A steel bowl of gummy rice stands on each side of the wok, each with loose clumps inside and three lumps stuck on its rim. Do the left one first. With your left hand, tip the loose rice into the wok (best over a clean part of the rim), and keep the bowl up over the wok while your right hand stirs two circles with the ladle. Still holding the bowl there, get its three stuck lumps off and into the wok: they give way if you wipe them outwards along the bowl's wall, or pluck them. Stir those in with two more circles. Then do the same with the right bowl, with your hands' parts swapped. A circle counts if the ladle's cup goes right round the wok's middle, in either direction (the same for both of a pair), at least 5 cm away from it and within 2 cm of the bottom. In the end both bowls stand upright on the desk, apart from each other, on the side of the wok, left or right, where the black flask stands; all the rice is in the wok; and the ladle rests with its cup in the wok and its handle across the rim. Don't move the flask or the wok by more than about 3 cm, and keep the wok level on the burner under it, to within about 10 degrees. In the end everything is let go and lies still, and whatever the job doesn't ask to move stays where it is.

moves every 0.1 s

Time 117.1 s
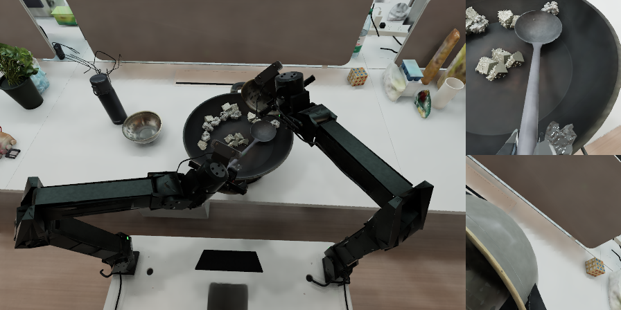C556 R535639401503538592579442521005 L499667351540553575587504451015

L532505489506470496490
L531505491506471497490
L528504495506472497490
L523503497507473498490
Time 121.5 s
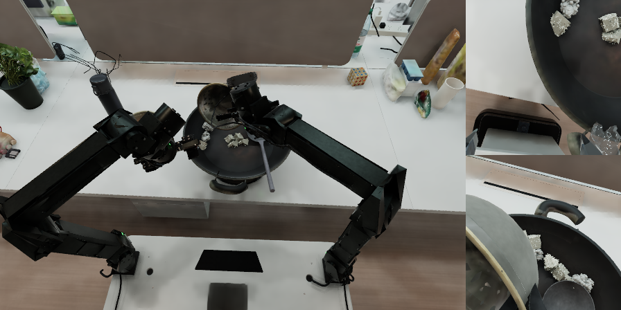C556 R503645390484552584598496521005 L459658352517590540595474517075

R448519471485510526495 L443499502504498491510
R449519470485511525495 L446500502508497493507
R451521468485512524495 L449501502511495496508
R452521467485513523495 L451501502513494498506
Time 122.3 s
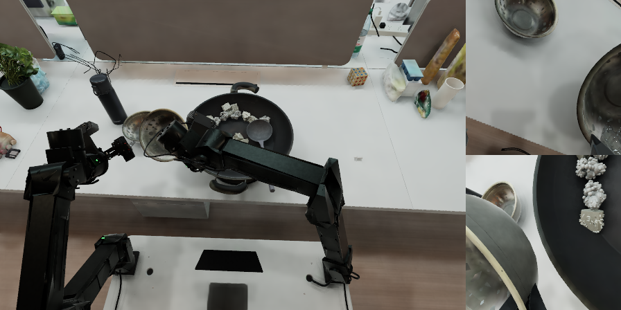C556 R461661365469567568582555483005 L417658354508570571588462528088

R461534468481521520495 L452499500516491514500
R461537469479523521495 L451498499515491517500
R464545474477527521495 L449496496513491521500
R467550478475531521495 L447495493512490523500
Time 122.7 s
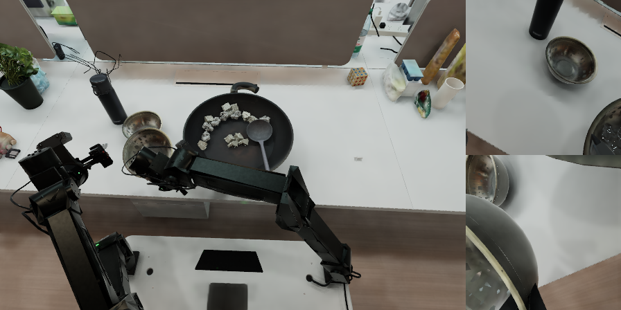C556 R445676354468575558554565446005 L396658352482555582590475537088

R476550489476532519495 L451495490510491524500
R484546498477531517495 L455494489507492525500
R494540506483525510495 L466494491505495520500
R501537509488519504495 L476494493503497516500
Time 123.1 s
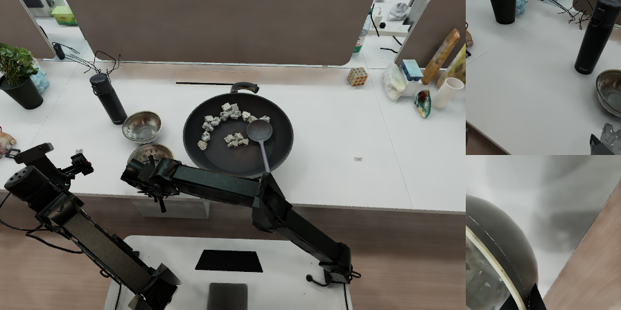C556 R438692353470582549520556420005 L381657348461540583589493546088

R507534509493511497495 L489496498501500509500
R509531508496506494495 L496498500500501504500
R508524505498503494495
R507518503499501495495
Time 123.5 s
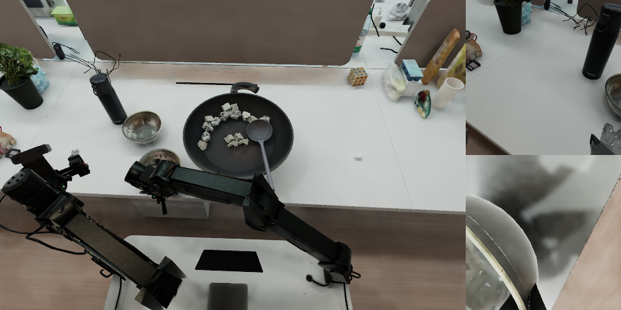C556 R439704355477586546513550414005 L378655348457536583589499546088

R505514502500501497495
R505514502
R505511502
R505507500
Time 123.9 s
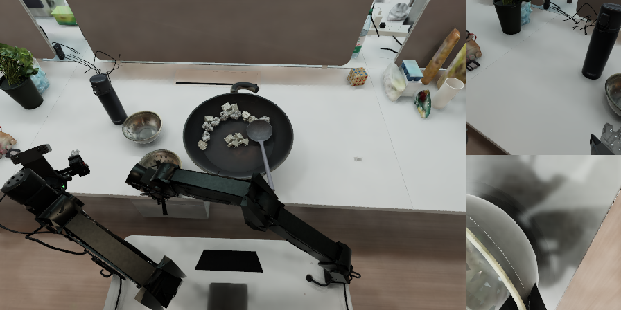C556 R439706356477585548512551415005 L378655348458536583589499546088

R507507499498500496533
R507507499498500496533
R507507499499500496523
R506507499499500497505
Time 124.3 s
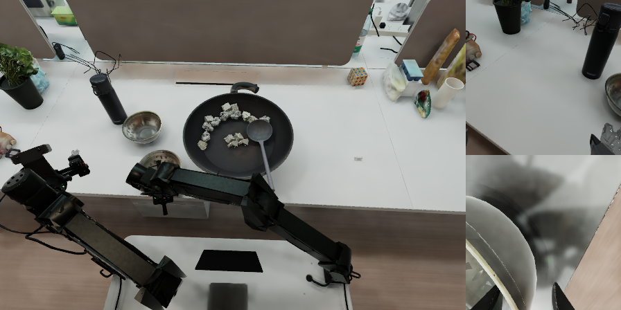C556 R439706356477585547512550414036 L378656348458536583589499546088

R506507499499500497500
R505506499499500497500
R505504500
R505504500
R506505500500500497500
R506505500500500497500
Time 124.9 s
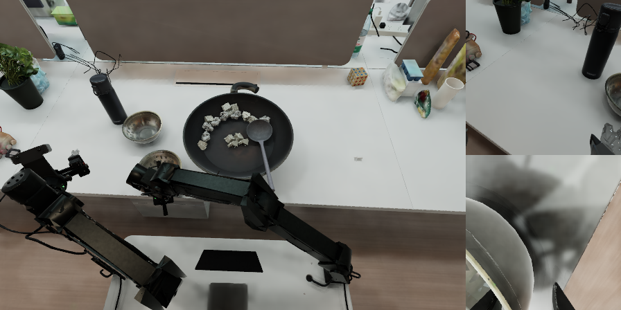C556 R439707356478586547513550414037 L378656348458536583589499546088

R506504500500500497500
R505503500
R505503500
R505503500
R505503500
R505503500
R505503500
R505503500
R505502500
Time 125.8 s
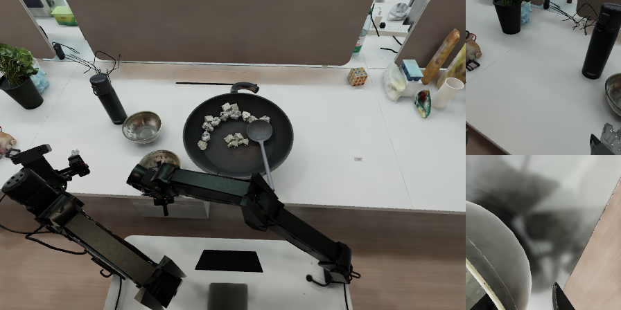C556 R440707356478586546513550414037 L378656348458536583589499546088

R504502500
R503501501
R502501501
R502501501
R502501501
R502501501
R502501501
R502501501
R502501501
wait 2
R501487495501500502500
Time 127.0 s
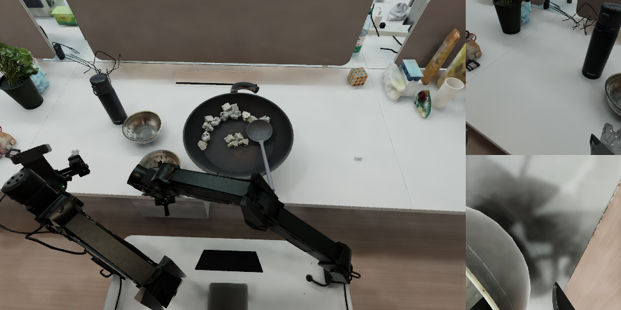C556 R441708356480586546514549414037 L378656348458536583589499546088

R502473491502500504500
R503453481502500506509
R506442473503500508509
R512446467502500506521
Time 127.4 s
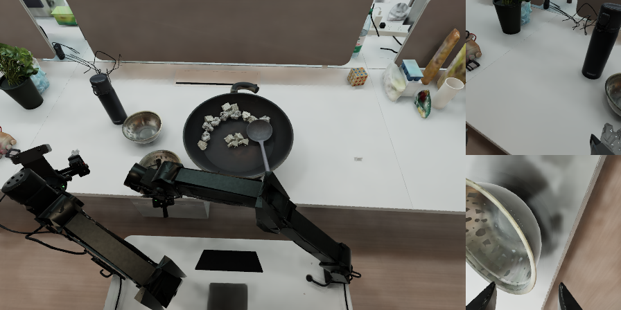C556 R443691348474583549511553416049 L378656348458536583589499546088

R515452465501500504517
R513466472500500502516
R511475480500501501509
R507489491
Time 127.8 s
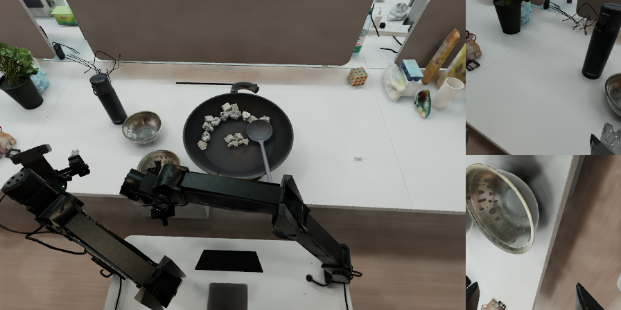C556 R447678338472582550509554416069 L378656348458536583589499546088

R503495497
R500497500
R500497500
R500497500
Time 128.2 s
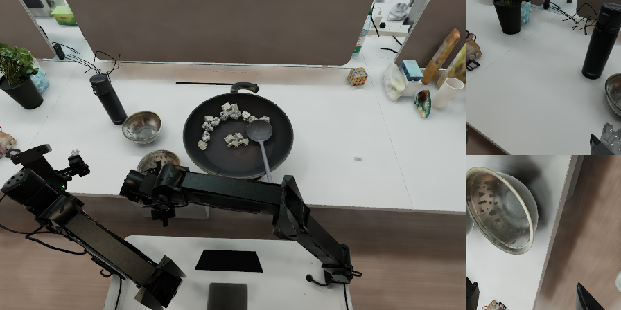C556 R447678338472582550509554416069 L378656348458536583589499546088

R500498500
R499498500
R499497500
R499497500
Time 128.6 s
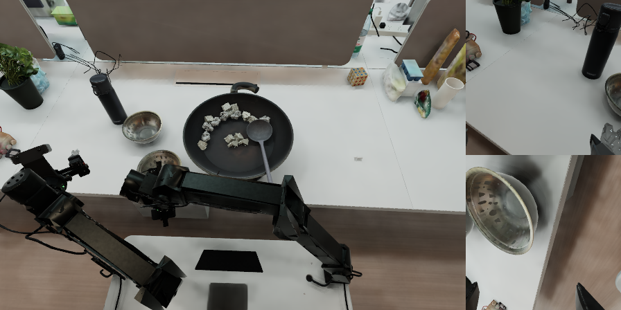C556 R447678338472582550509554416069 L378656348458536583589499546088

R499497499
R500498500
R500498500
R499498500
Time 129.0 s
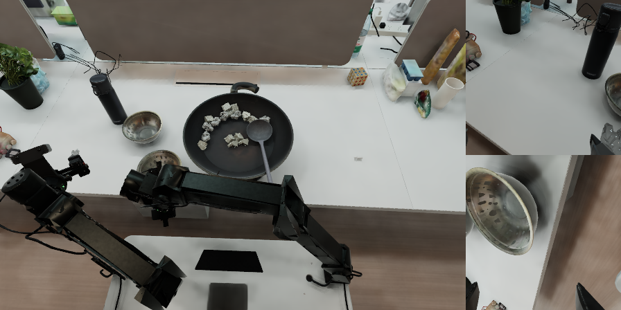C556 R448678338472582550509554416069 L378656348458536583589499546088

R499497500
R499497499
R499497500
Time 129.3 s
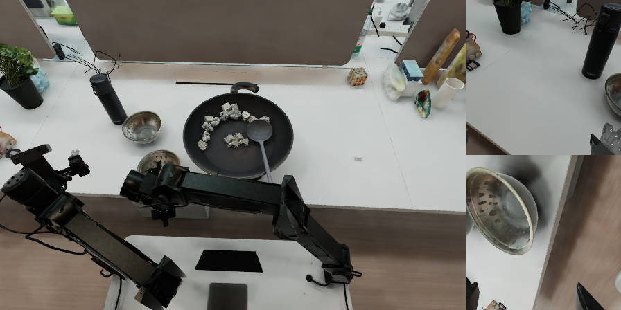C556 R448678338472582550509554416069 L378656348458536583589499546088

R499497500
R499497500
R499497499
R499497500
R499497500
R499497500
R499498499
R500498499
R500498500
done
